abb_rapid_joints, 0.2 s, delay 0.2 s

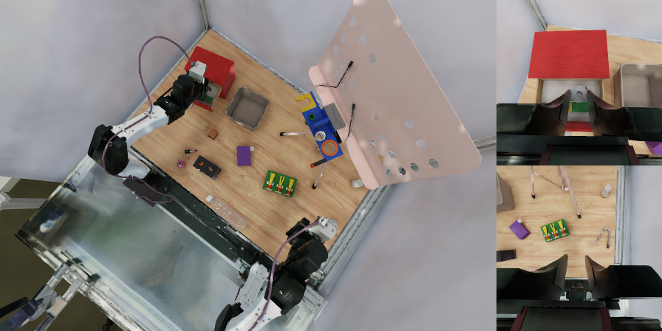R joints -4 53 76 -65 -4 -3, 222 -313 286, 74 0 -67, 1 -100 0, 36. L joints -1 91 59 3 -12 -5, 457 331 149, 85 20 -49, 21 -98 -4, 34. Camera 170 -107 1087, 13 8 -99, 60 -80 1
T_ROB_R: MoveAbsJ [-3.9,53.2,76.4,-65.2,-3.6,-3.0], vmax, fine, tool0;
T_ROB_R: g_MoveTo 35.8;
T_ROB_L: MoveAbsJ [-1.3,90.9,59.0,2.5,-12.3,-4.6], vmax, fine, tool0;
T_ROB_L: g_MoveTo 33.5;

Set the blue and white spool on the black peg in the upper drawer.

T_ROB_R: g_MoveTo 35.7;
T_ROB_L: MoveAbsJ [-1.9,91.0,59.2,7.2,-12.0,-5.5], vmax, fine, tool0;
T_ROB_L: g_MoveTo 0.0;
